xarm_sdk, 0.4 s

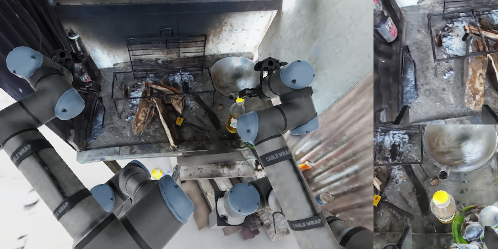R 372 -337 392, 50 3 -87, 7 -100 0, 88. L 375 337 419, 47 -1 -88, -2 -100 0, 88. Camera -157 -43 1016, 53 -2 -85, -1 -100 1
right.set_servo_cartesian([372.4, -336.5, 392.2, 179.8, -29.8, 4.0])
right.set_gripper_position(850)
left.set_servo_cartesian([375.3, 337.4, 419.0, 179.9, -28.3, -1.4])
left.set_gripper_position(850)

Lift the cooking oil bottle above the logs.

right.set_servo_cartesian([361.5, -373.3, 289.7, 173.8, -49.4, 27.6])
